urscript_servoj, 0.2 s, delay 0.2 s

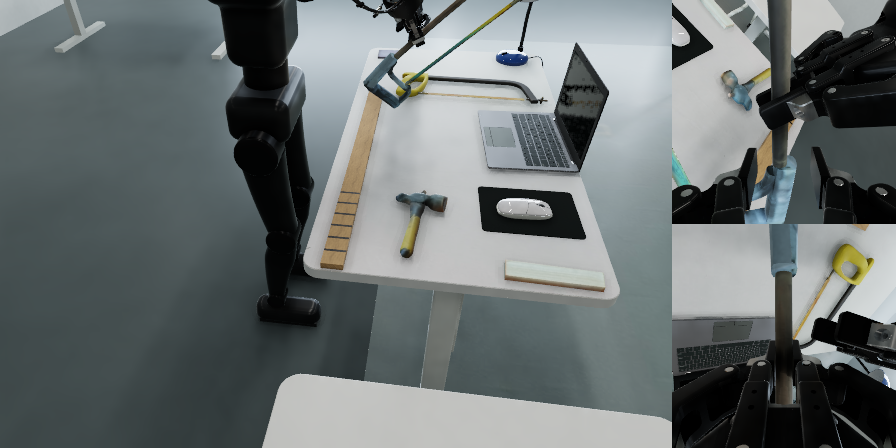R joints 79 -47 9 99 -40 38 -26, 389 -84 287, 28 53 -80, -37 83 42, 15. L joints -65 24 -17 -80 -105 34 20, 359 -45 288, 3 -89 -46, -67 -36 65, 42. Camera 434 -1277 703, -16 76 -63, 98 19 -2
servoj([1.3847, -0.8200, 0.1644, 1.7219, -0.6903, 0.6567, -0.4539]) # right
rq_move(211) # right
servoj([-1.1330, 0.4104, -0.3028, -1.3953, -1.8315, 0.5925, 0.3473]) # left
rq_move(134) # left

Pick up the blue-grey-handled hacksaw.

servoj([1.4413, -0.8369, 0.1287, 1.7491, -0.7397, 0.7085, -0.4263]) # right
rq_move(255) # right
servoj([-1.2272, 0.4059, -0.1887, -1.3747, -1.8791, 0.5640, 0.3967]) # left
rq_move(130) # left
